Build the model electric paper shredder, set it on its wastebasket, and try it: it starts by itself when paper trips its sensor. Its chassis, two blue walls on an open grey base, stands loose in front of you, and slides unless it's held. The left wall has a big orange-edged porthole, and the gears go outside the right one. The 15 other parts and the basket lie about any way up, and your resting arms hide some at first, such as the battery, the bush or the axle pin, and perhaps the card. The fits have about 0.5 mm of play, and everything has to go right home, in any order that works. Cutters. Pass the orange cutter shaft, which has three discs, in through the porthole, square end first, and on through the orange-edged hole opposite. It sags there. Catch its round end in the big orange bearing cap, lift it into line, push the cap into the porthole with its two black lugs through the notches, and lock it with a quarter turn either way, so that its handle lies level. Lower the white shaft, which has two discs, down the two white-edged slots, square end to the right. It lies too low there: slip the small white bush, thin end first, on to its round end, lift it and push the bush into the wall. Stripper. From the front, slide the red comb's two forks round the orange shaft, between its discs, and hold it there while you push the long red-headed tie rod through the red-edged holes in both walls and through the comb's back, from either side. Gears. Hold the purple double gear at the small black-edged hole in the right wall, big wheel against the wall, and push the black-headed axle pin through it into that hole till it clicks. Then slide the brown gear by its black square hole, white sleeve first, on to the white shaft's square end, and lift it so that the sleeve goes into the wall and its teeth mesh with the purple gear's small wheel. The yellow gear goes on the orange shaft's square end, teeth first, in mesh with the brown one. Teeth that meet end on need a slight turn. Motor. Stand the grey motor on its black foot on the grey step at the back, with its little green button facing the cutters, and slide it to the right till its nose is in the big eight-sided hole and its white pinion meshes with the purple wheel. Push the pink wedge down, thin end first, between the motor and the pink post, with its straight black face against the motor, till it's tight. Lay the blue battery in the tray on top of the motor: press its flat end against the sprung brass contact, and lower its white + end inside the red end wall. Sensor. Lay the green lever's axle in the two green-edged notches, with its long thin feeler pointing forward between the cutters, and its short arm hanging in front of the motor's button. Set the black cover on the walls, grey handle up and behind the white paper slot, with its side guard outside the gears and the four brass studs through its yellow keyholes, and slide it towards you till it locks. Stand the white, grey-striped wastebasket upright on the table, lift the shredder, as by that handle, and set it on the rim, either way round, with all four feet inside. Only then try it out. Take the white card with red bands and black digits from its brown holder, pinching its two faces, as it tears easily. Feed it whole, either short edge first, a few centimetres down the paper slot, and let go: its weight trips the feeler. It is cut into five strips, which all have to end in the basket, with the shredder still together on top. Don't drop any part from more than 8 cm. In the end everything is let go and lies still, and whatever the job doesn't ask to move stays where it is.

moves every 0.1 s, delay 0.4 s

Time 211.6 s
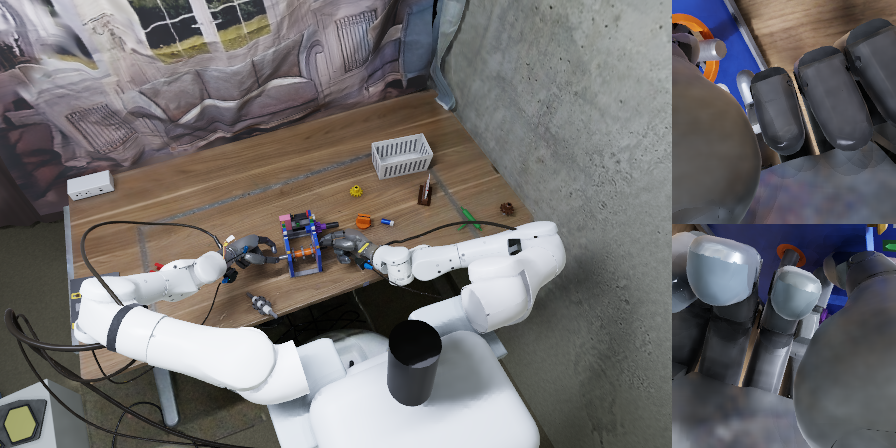C557 R490785423402520496486421441000e619718379 L451790414568572489474538589037e399683324

R522472512 L491489504507511499500
R524472513 L493488505507511500500
R524472514 L494489505508510501500
R526474515 L497488504508511501500
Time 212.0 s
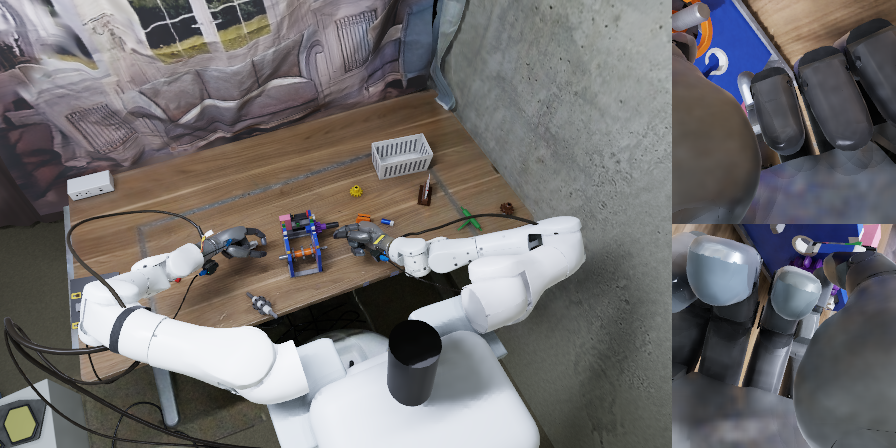C557 R500778426402521496485420441000e626708376 L444784415568572486489529595037e400686326

R526475516 L499488504508510501500
R530476515e518498460 L502489504508510502500
R540474518e520495454 L505488504509510502500
R549471523e521492451 L506487505509509502500
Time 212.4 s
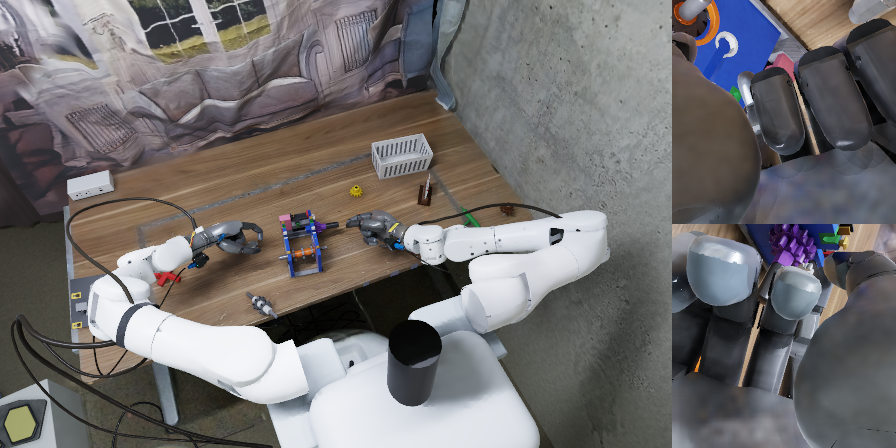C557 R509768431402521497485421441000e632700372 L441778416566573483504519598037e402691330

R558470527e523502443 L508488506509509502500
R567470531e523509439 L510488505510509503500e504505505
R563474530500503499500e520512444 L508492505507505502500e501504500
R560478528501505498500e517514449 L504492506503500499500
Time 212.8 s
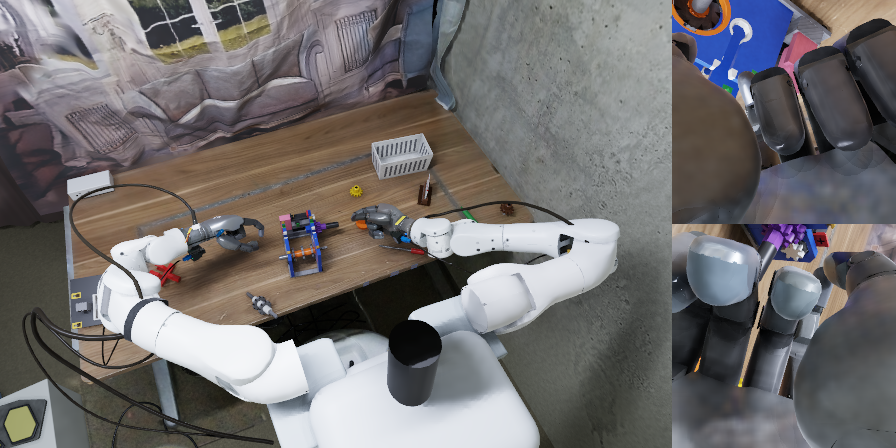C557 R512766433402520496486421441000e635701366 L442774416560578482518509598037e405694334

R566482531501506497500e515513453 L504493503504503500500
R567490532501505498500e511512460 L511492501507507503500
R561497531501504498500 L516488505510508503500
R545502524500503499500 L518485506511508503500
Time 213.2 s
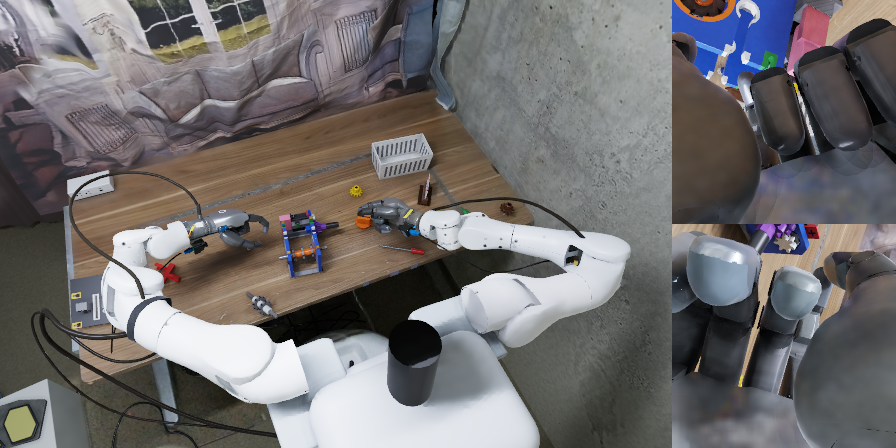C557 R518761435402518493489420441000e638704356 L445771418556581484526501597037e406694335

R536503520 L519486507511507504500
R536504519e500509492 L522487507511507505500
R536505519e499510493 L523486506511506504500
R521501513 L530487507513507506500
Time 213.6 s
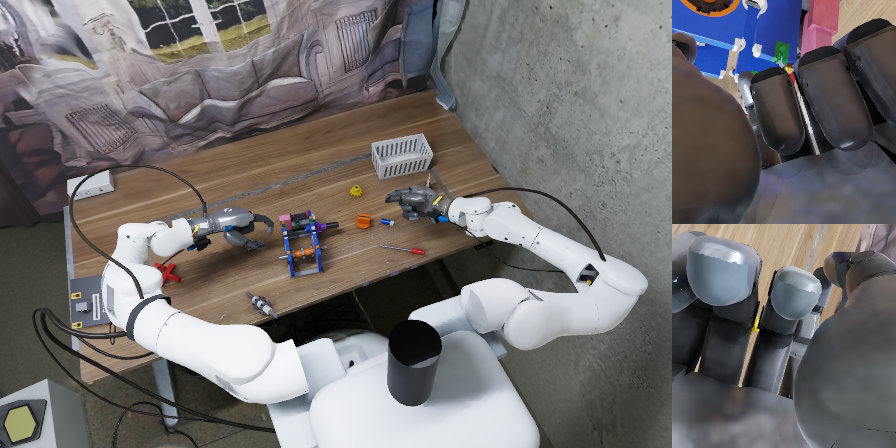C557 R539759445402520497486421441000e641708345 L449770417550586487536493593037e405692335

R509498508 L536490506514507508500
R502498503 L528489504509505504500e494496490
R502498502 L528491504509504505500e495499490
R501498502 L531499507511503509500
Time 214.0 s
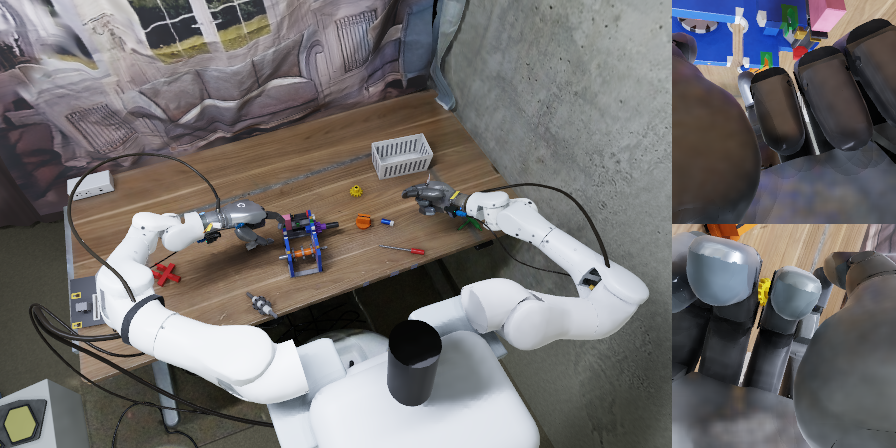C557 R550761450402521498485421441000e641710343 L457768419540592496546484587037e404688333

R501499502 L534497503509503506500
Re498507498 L534498504508502507500
Re498507498 L534503508509500509500
L538502505508501508500
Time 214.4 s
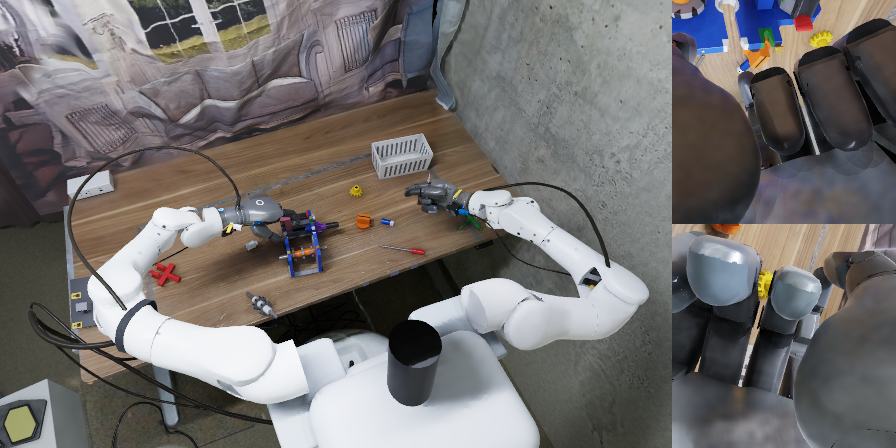C557 R551761451402520498485421441000e641710343 L468767421529595507553477582037e402686330

L539505505507500508500
L539509507507498510500
L541511506507498510500
L542513504505498509500
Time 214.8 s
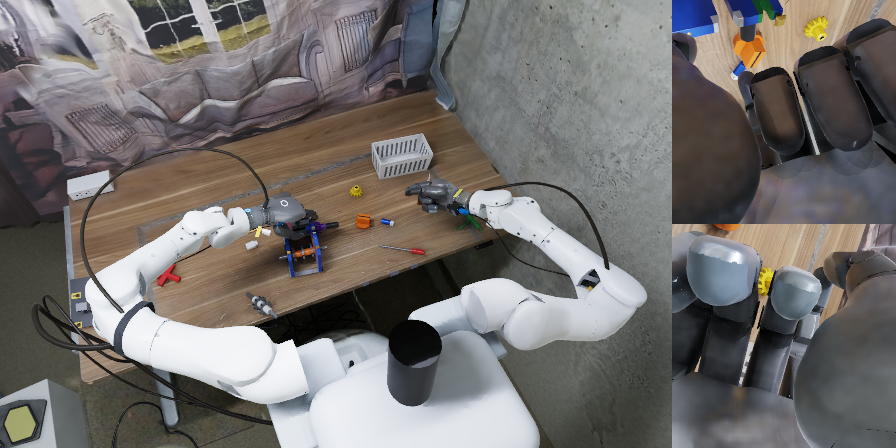C557 R551761451402521498485421441000e641711343 L480768424517597518556475579037e402686330

L541516505504496509500e517520523
L541517506504495509500e521523526
L542517506503494508500
L541519508502494509500
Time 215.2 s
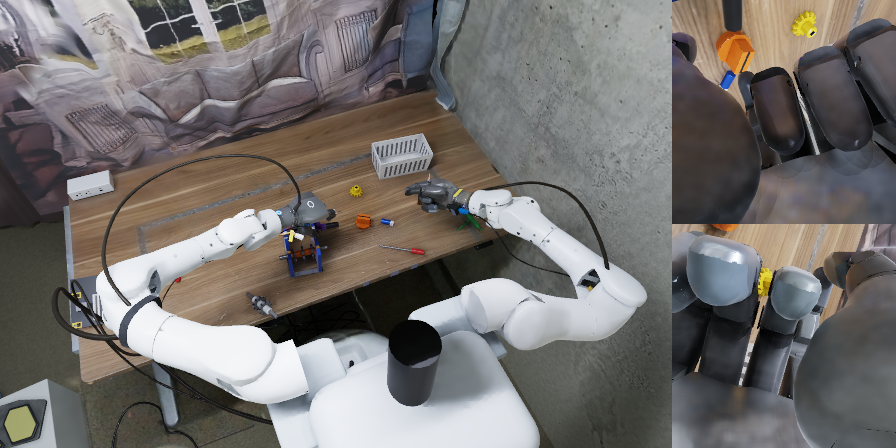C557 R551760451402521498485421441000e641711343 L492772429501596529556476579038e405689335

L539519507501494508500
L537521508501493508500
L533522509501492508500
L531520507500494507500
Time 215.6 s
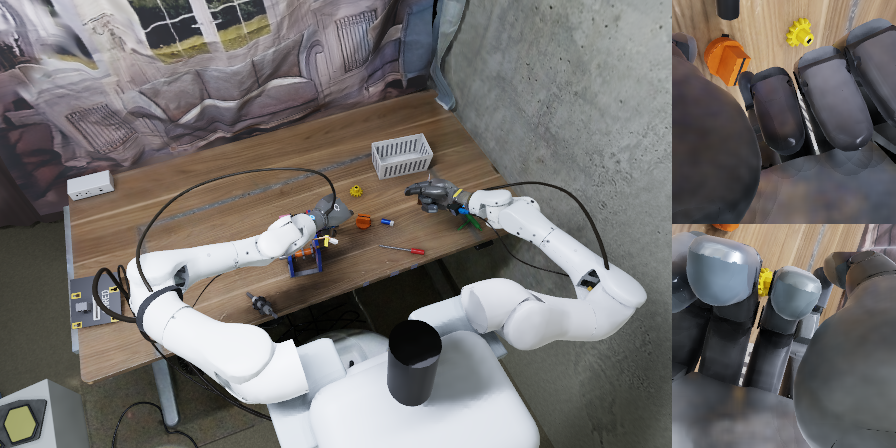C557 R551761451402521498485421441000e641711343 L504779434483593533551479584038e415696346

L523514503500497505500
L518511504500497504500
L514511505500495504500
L514510505500495503500
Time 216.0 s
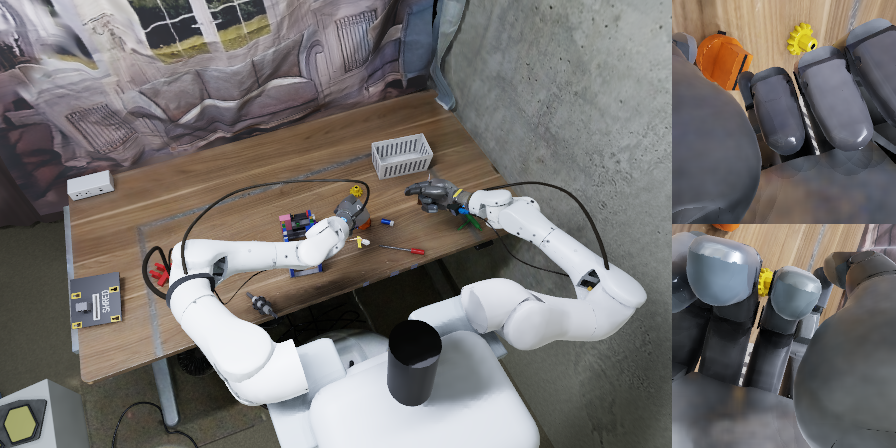C557 R551761451402521498485421441000e641711343 L514786439469590532543484589038e429703356

L514509503499497502500
L511508502499498502500
L509506503500498502500
Re499505498 L508505503500498502500
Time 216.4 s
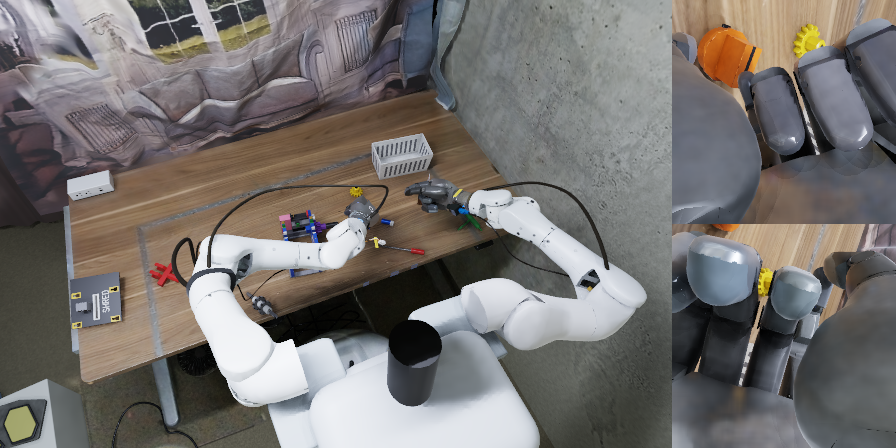C557 R551761451402521498485421441000e641711343 L518790441462588530538485591038e440706361

Re499505498 L507506502500498502500
L508506502500498502500
L506504501
L504502499
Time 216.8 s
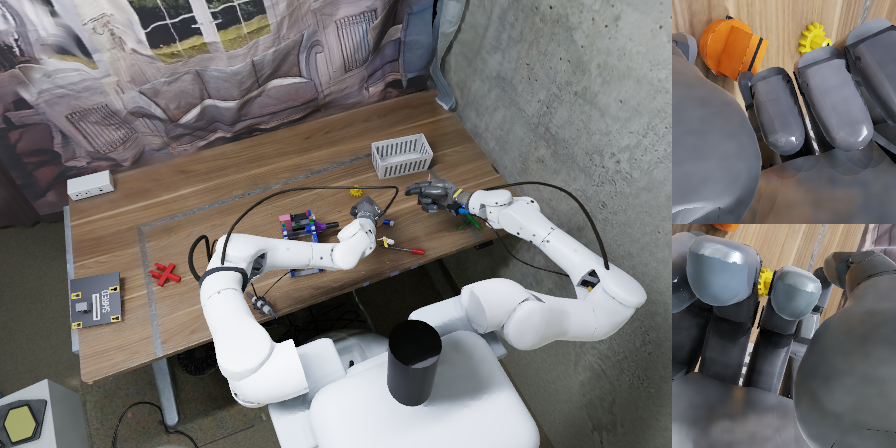C557 R551761451402521498484421441000e641712343 L521792442458586528535487593038e446708362

L502501499
hold
hold
hold
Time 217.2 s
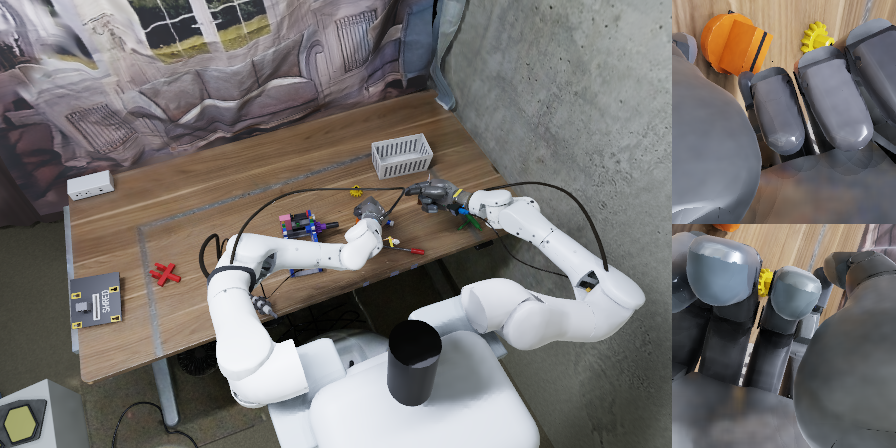C557 R551761451402521498485421441000e640712342 L523794443456586527534487593038e451709363

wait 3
L501503512499496500500
L503505522499493500500
L505502519500495500500
L505503514500496500500
L502506513499496499500
L501506513499495499500
L501506511499496500500
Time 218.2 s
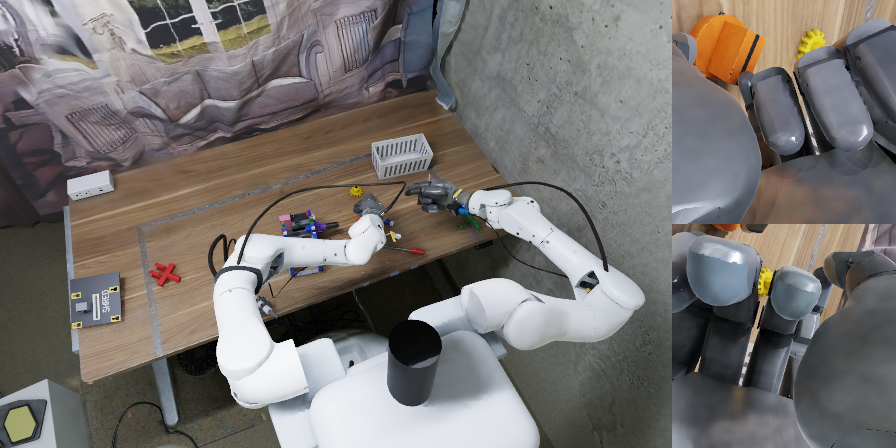C557 R551761451402521498485421441000e640713342 L523795449454586524528489595038e456710363

L502504505
L501502503
L499504502
L497506502
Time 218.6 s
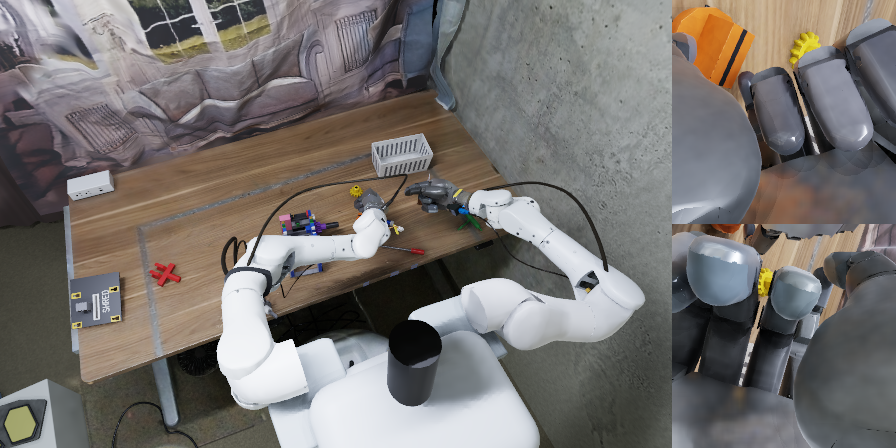C557 R551761451402521498485421441000e640713342 L523798453453586520522490597038e461712363

L497507502
L496507502
L497504501
hold
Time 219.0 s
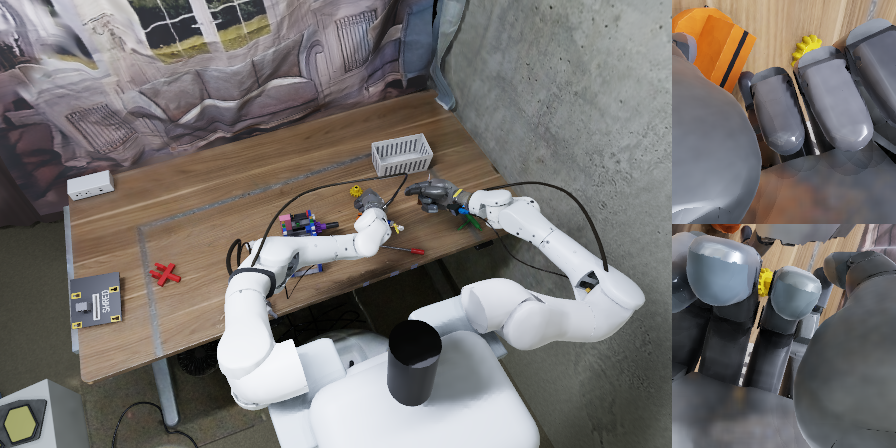C557 R551761451402521498485421441000e640713342 L523799454453586520522490597038e463713363

hold
hold
hold
L500500500500500499461
